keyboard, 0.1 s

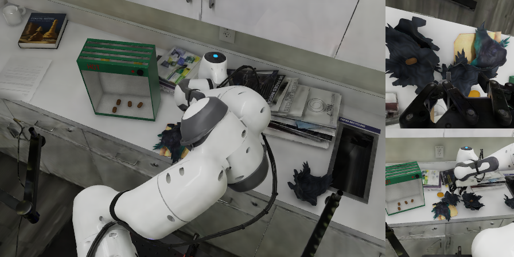R 35 1089 831, -9 100 0, -97 -9 22, 56. Camera 1227, 0 80 60, 100 0 0

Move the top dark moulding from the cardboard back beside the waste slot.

> a1 f8 s2
